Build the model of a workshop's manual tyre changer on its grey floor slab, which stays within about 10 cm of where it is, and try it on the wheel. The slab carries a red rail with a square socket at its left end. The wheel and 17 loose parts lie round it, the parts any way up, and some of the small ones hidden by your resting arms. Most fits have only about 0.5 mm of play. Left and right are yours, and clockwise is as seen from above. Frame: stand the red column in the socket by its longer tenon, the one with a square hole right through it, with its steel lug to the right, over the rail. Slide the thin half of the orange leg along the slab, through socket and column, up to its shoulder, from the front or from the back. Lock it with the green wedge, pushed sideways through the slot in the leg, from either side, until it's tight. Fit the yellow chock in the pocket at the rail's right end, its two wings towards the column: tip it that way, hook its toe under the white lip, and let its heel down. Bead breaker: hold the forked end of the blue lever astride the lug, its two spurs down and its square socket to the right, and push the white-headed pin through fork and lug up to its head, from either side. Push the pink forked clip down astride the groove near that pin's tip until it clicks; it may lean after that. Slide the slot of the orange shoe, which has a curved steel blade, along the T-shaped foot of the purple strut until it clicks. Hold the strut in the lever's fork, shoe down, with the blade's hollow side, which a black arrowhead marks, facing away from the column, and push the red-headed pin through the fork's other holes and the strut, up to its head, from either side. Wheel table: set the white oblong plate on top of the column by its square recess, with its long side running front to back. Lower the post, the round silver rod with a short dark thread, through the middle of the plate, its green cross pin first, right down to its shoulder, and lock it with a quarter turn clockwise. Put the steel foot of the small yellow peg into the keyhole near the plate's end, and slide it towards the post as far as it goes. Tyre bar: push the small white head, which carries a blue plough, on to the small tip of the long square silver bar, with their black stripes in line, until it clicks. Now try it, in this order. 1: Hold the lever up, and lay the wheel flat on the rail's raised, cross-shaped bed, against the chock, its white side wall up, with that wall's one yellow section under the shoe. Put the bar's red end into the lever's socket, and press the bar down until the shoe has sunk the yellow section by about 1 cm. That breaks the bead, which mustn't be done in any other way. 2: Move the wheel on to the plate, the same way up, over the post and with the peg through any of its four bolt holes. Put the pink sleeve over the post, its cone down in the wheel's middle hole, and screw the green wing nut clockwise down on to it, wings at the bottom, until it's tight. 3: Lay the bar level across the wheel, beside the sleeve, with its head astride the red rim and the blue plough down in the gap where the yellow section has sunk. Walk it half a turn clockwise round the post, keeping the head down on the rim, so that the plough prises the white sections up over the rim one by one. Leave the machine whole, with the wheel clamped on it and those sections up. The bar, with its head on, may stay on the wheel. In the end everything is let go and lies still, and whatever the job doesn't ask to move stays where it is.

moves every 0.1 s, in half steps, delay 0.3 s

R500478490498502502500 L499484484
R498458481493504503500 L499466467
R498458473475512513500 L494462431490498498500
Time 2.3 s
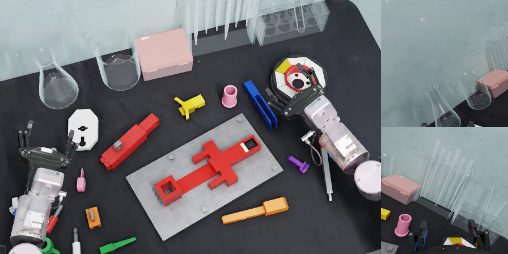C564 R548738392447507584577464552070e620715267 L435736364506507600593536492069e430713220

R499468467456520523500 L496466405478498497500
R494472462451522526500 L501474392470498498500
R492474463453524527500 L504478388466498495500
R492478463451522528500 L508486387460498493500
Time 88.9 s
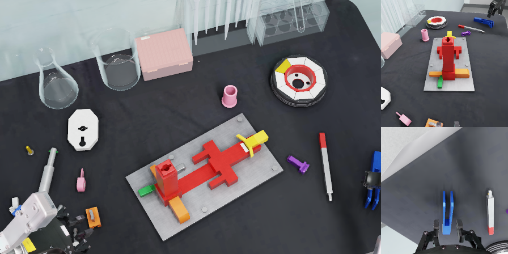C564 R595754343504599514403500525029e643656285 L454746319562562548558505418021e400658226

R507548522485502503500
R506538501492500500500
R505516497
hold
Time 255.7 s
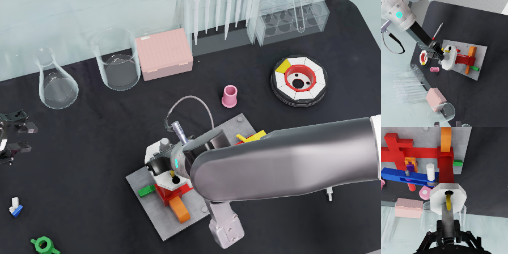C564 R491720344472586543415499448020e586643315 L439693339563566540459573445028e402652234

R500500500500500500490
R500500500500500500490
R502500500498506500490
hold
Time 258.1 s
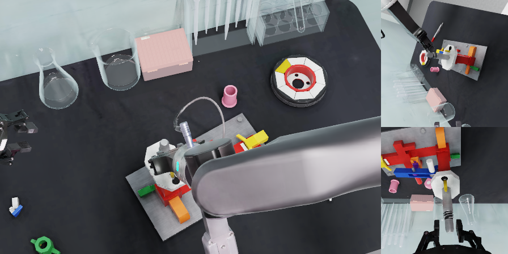C564 R495706339475584548407494463028e589631312 L439693339563566540459573445028e402652234

R517496508490518528523
R526512520479524539515
R538520531471532547500e593556494
R552532542467536546500
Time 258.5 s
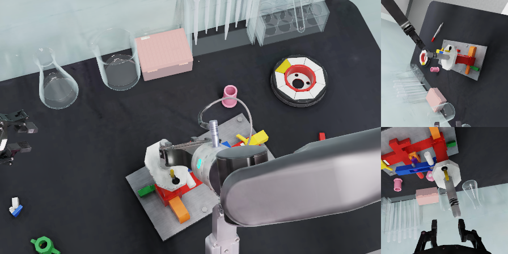C564 R499701340468579552406477476048e598630309 L439693339563566540459573445028e402652234

R555536547466536544500
R559542550462538543500
R562544554462542541500
R565548557461544537500
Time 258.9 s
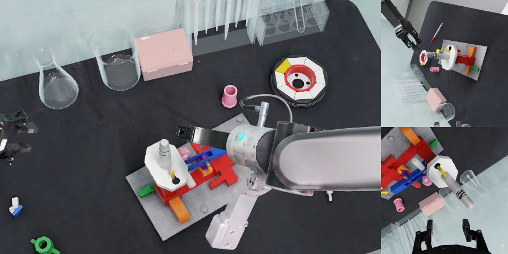C564 R507706347452576544417445506050e615641307 L439693339563566540459573445028e402652234

R564550555462544535500
R562550554462546533500
R562554554463548529500
R561554556463550527500
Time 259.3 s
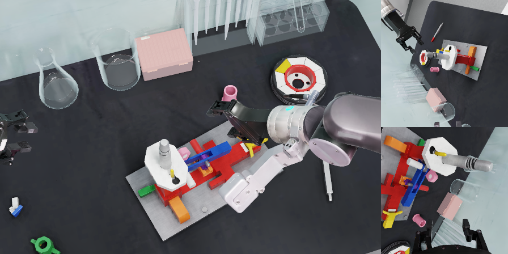C564 R518714358443572539444431545050e627652302 L439693339563566540459573445028e402652234

R560556552463550527500
R558556552466552525500e513542486
R557556549468552526500e508542490
R553558546468552526500
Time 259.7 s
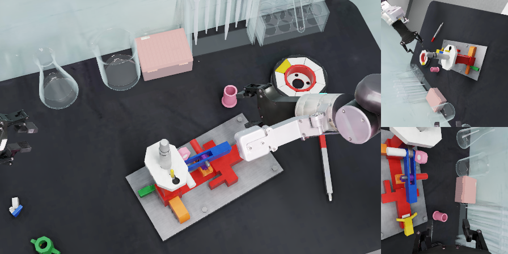C564 R529724369441570540481440577050e632659298 L439693339563566540459573445028e402652234

R555560547468554524500
R551560546471556522500
R548560543473556523500
R544562542475556523500
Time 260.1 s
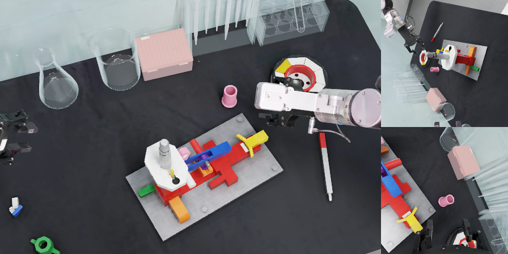C564 R540734379445569546524460589050e632667297 L439693339563566540459573445028e402652234

R544564542475556523500
R541568539474556525500
R538570541476556524500
R525568534487534514500
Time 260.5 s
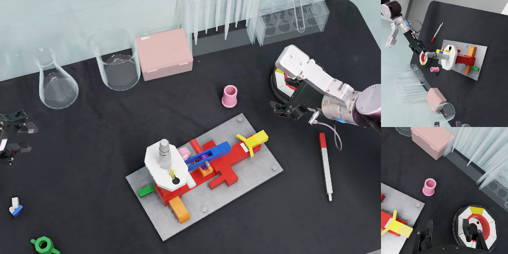C564 R549746389453570554564484575050e630674297 L439693339563566540459573445028e402652234

R513564527495512505500e468542505
R507538516e481528502
R503514503
hold
